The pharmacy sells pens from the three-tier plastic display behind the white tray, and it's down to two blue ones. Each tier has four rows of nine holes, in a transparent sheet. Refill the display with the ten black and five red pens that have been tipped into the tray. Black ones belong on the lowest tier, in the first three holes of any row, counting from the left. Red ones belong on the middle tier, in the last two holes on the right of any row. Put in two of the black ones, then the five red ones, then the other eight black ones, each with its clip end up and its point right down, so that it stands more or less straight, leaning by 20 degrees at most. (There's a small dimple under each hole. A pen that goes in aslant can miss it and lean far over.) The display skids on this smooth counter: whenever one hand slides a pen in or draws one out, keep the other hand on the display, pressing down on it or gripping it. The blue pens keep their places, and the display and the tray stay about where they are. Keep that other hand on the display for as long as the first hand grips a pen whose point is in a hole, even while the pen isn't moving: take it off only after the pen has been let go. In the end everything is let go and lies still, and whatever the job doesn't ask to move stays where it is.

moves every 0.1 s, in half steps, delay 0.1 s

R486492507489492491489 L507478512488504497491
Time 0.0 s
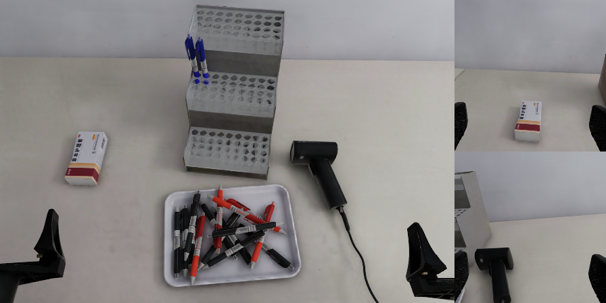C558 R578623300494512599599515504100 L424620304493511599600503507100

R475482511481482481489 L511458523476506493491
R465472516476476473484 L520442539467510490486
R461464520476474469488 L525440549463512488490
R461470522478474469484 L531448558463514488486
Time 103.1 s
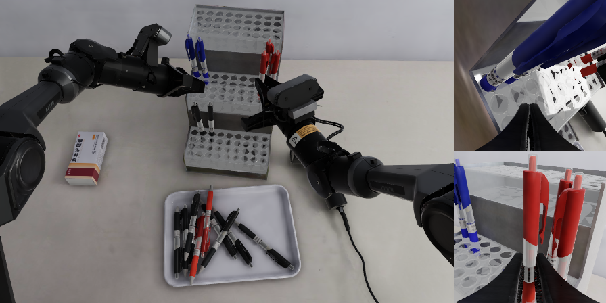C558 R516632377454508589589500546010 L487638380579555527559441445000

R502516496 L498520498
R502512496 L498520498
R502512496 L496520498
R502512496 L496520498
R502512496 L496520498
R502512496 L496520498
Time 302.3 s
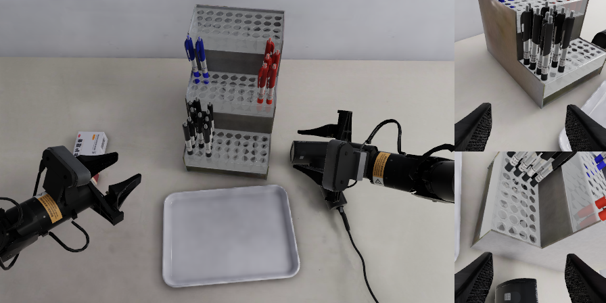C558 R535649349424545547512439578060 L454644337563534569573501432060

R508448502511496509500
R502448504513496509500
R498448504512496507500
R496450504512496507500
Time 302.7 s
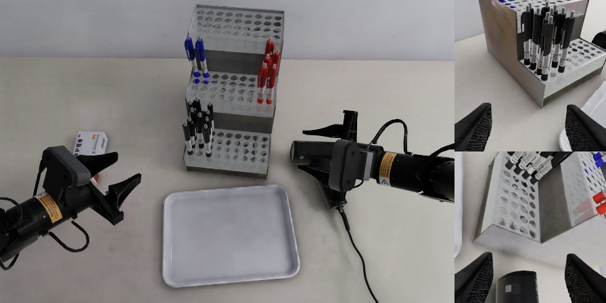C558 R536648348424545547512439578060 L454644337563534569573501432060

R496450506512496507500
R496450506512496507500
R496460504510498505500
R498476502506498504500
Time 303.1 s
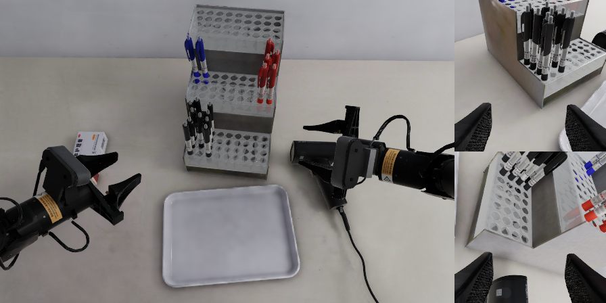C558 R536644349422541547512436576060 L454644337563534569573501432060

R500490500
R500496500
hold
hold
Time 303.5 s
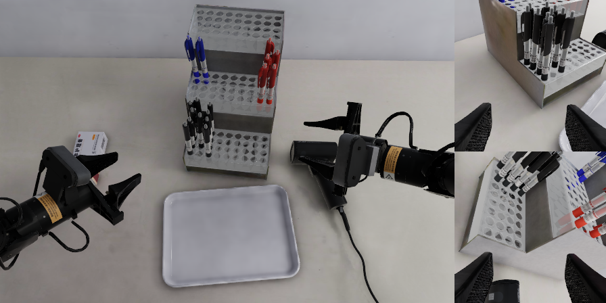C558 R536642349421540548513435575060 L454644337563534569573501432060

hold
hold
hold
hold
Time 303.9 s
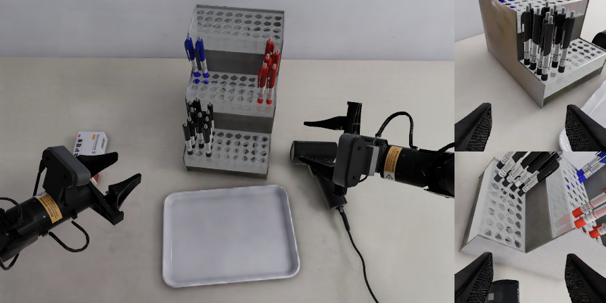C558 R536642349421540548513435575060 L454644337563534569573501432060

hold
hold
hold
hold
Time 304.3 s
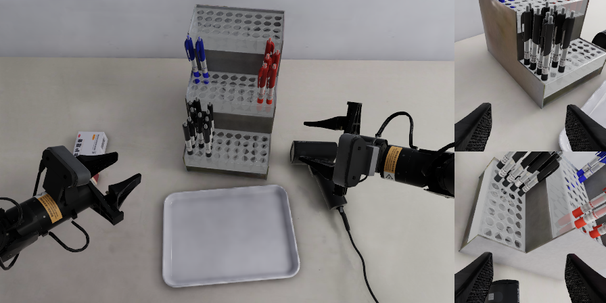C558 R536642349421540548513435575060 L454644337563534569573501432060

hold
hold
hold
hold
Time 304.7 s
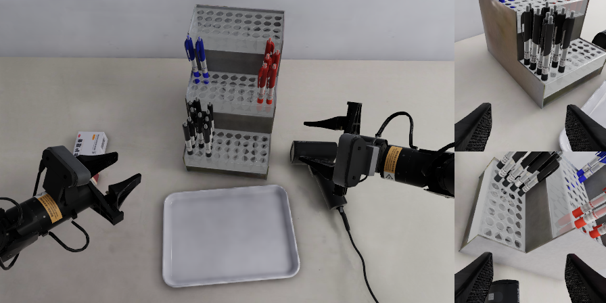C558 R536642349421540548513435575060 L454644337563534569573501432060

done
